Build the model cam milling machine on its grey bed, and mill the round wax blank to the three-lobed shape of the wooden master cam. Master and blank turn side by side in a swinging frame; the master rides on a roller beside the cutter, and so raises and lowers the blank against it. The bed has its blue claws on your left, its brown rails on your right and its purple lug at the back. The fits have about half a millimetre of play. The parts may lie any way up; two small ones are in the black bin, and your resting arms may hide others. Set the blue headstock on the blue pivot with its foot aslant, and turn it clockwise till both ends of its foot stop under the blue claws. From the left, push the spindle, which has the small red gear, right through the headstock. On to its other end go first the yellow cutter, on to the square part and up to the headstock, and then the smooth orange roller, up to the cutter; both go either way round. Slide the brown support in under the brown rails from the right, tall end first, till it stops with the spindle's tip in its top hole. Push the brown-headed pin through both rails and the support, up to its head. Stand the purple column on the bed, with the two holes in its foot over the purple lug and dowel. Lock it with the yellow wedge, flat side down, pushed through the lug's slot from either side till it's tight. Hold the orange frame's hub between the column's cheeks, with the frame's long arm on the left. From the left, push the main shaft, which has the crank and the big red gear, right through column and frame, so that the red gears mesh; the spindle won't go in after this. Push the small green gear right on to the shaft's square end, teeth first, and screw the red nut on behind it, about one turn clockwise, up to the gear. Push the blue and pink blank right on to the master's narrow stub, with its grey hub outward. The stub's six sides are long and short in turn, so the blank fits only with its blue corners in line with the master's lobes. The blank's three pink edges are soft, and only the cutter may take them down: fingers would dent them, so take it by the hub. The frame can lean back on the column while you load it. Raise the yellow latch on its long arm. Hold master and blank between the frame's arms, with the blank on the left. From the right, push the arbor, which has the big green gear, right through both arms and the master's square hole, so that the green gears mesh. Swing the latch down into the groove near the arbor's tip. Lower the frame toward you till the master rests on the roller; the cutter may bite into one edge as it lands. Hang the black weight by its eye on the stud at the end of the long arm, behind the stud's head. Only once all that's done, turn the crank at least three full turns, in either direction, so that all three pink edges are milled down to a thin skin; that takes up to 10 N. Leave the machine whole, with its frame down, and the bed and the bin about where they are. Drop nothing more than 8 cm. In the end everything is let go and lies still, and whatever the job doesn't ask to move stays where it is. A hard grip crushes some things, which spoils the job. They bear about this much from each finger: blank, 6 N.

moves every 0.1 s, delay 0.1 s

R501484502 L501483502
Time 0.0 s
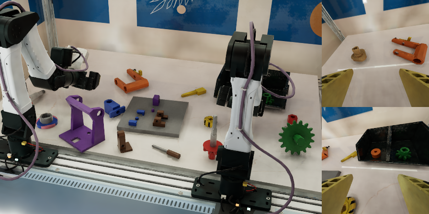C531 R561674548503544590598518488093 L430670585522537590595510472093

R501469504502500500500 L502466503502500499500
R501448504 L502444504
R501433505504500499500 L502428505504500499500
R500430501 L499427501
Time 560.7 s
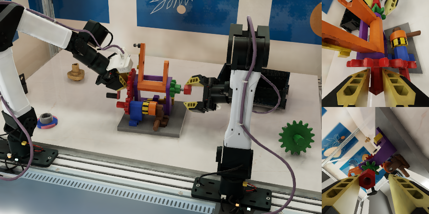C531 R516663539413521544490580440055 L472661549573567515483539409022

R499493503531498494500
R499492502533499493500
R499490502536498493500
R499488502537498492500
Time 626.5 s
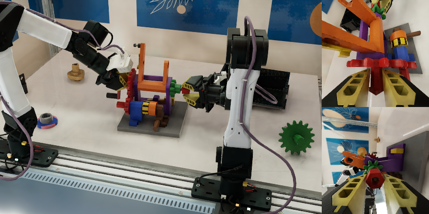C531 R514660541415515550516599498032 L472661549573566515484539409022

R500500500500500500490
hold
hold
hold
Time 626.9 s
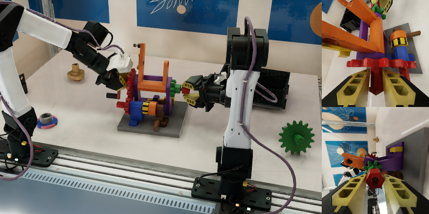C531 R514660541415516550515599494032 L472661549573566515484539409022

hold
R500500500500500500490
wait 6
R500500500500500500525
R500500500500500500525
R500500500500500500521
R504505500495502501500
R505508500493502501500
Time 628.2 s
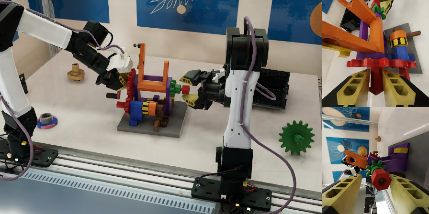C531 R512658541414514549516599501055 L472661549573566515484539409022

R505508500493502501500
R503508500493502501500
R503507499494502501500
R503506500496502501500
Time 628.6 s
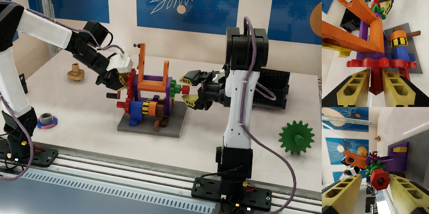C531 R512659541414515549516599499055 L472661549573566515483539409022

R503504500497502501500
R502504500497502501500
R502504500
R501503500
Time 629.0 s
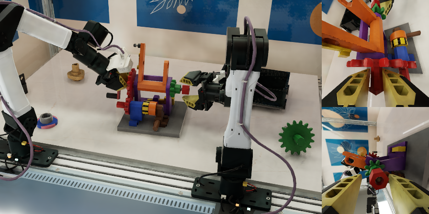C531 R513659541414515549515599496055 L472661549573566515483539409022

R501503500
R501503500
R501503500
R501503500
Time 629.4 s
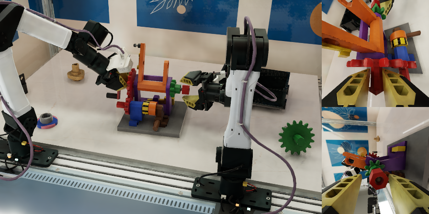C531 R513659541414515549515599495055 L472661549573566515483539409022

R500503500
R500503500
R500502500
hold
hold
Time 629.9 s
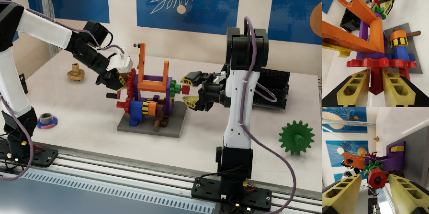C531 R513660541415516550515599495055 L472661549573566515483539409022

hold
R501501500500498505500
R503501501499496510500
R504500501499494514500
R503495498500491517500
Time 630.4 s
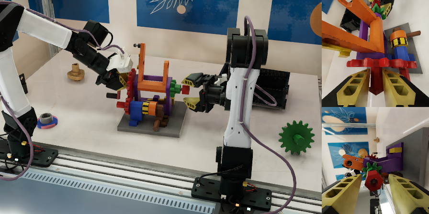C531 R514662542415513551510599491055 L472661549573566515483539409022

R499488496503491512500
R497485494505493507500
R498486495504495503500
R498491495504495501500
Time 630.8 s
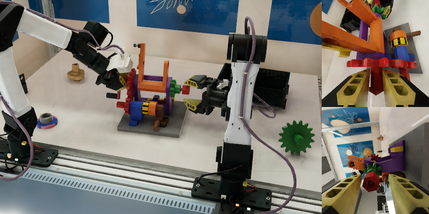C531 R515661543412503548498600491055 L472661549573566515483539409022

R498495496502496501500
R498497496501496500500
R499499497501497500500
hold
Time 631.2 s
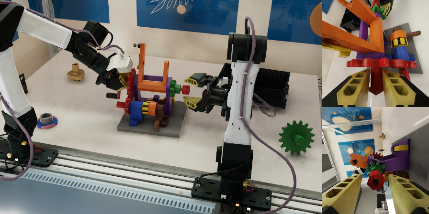C531 R515660542411501545498600492055 L472661549573566515483539409022

hold
hold
hold
R500500502
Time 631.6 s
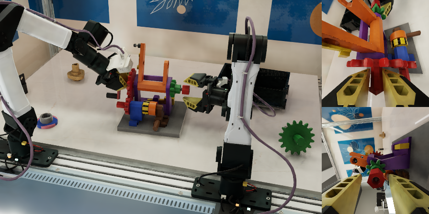C531 R515660541410501544498600493055 L472661549573566515483539409022

R500500502
R500500502
R500500502
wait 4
R501501501500501500460
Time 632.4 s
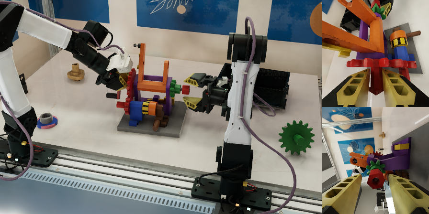C531 R515660541410501544498600493055 L472661549573566515483539409022

R502502501500501500460
R502502501500501500464
R502499500501501500471
R502499500501501500471
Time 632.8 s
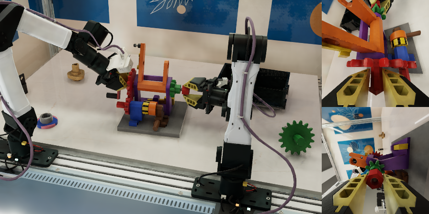C531 R515660541410501544498600492030 L472661549573566515483539410022

R502500500500501500471
R501500500
R501500500492501502490
R501500501485501503490
R501500500477500505490
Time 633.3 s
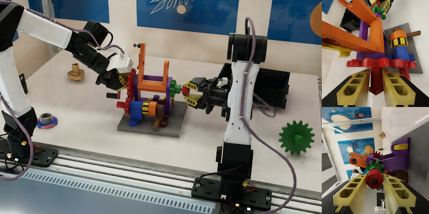C531 R515660541410502544497600491030 L472661549573566515483539410022

R501500500471500506490
R501500500469501507490
R500500500468501507490
R500500500467501507490
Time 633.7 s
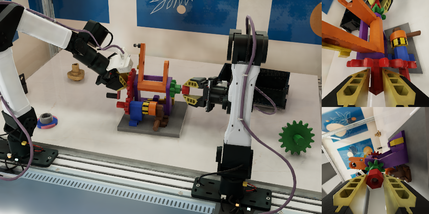C531 R515660542410507542493595471030 L472661549573566515483539410022

R500500500467501507490
R500500500467501507490
R501500499467502506490
R500499499467502506490
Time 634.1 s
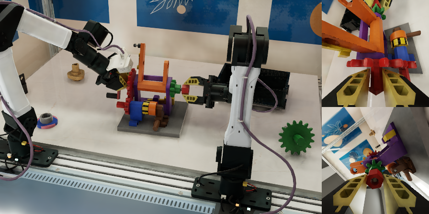C531 R514660542408512538488583446030 L472661549573566515484539409022

R501499499467503505490
R501499499467503505490
R501499499467503504490
R501499499467503504490
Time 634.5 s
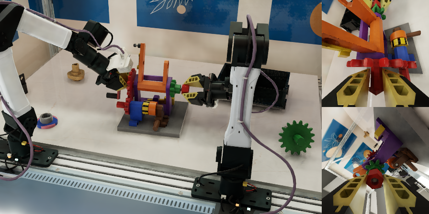C531 R514660542407516533484564425030 L472661549573566515484539409022

R501500499468502504490
R500500499468502504490
R500500499468501505490
R500500499468501505490
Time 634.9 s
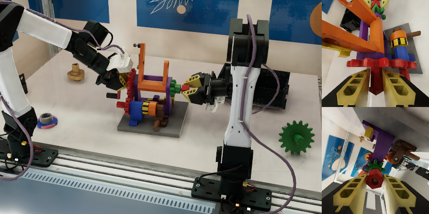C531 R514661542406521528482540410030 L472661549573566515484539409022

R500500498468501505490
R500500498469501505490
R500500498469501505490
R500500498469500505490
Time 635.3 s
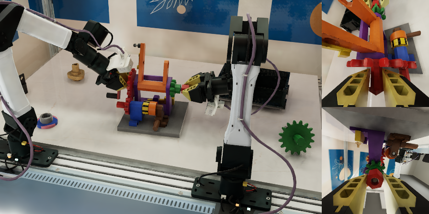C531 R514661542405523521480509402030 L472661549573566515484539409022

R500500498469500505490
R500499498469500505490
R500499498471500505490
R500499498471500505490
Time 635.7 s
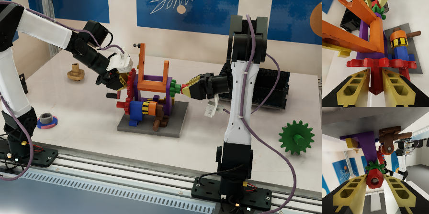C531 R514661542404523514481479404030 L472661549573566515484539409022

R500499498471500505490
R500499498471500505490
R500499498471500505490
R500499498479500504490
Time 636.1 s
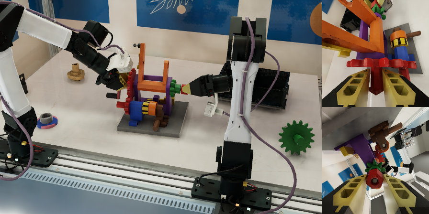C531 R514661542403522509482456412030 L472661549573566515484539409022

R501499499486500503490
R501499499492500502490
R501499499494500501490
R501499499495501501490
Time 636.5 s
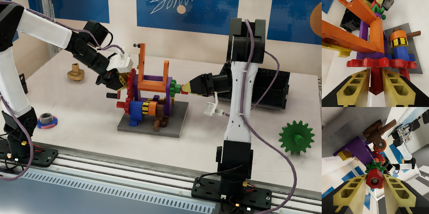C531 R514661542402521506484447417030 L472661549573566515484539409022

R501499499495501501490
R501499499495501501490
R501499499495501501490
R501499499495501501526
R501499499495501501526
R501499499495501501522
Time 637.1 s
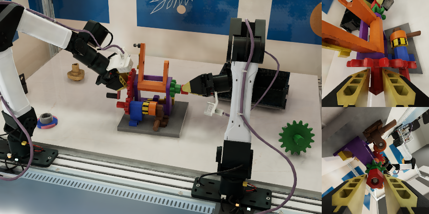C531 R514661542402521506483448416043 L472661549573566515484539409022

R499498496493500501500
R497498496493500501500
R497498495493500501500
R497497495494499502500
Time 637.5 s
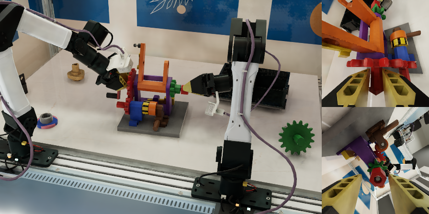C531 R515662543403521507482447417054 L472661549573566515483539410022

R497498495496499501500
R497498497
R498498498
R499499499
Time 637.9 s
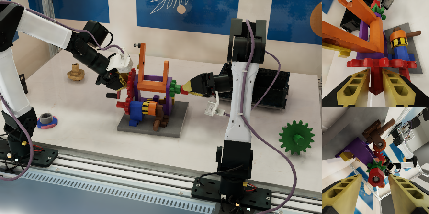C531 R515661542402521506483443420054 L472661549573566515483539410022

hold
hold
hold
R500500500506500499500
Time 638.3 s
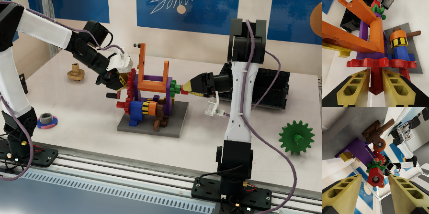C531 R515661542402521506483443420054 L472661549573566515483539410022

R501500500511500498500
R501501500516500496500
R502499501520499495500
R502494503527499494500
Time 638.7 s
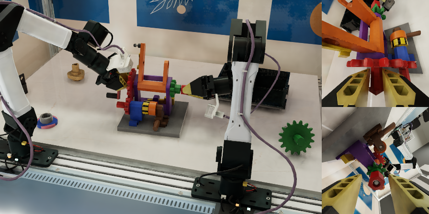C531 R515664541403522507483447417054 L472661549573566515483539410022

R502492505531500493500
R501493504534500493500
R502493506535500492500
R503494509536500492500
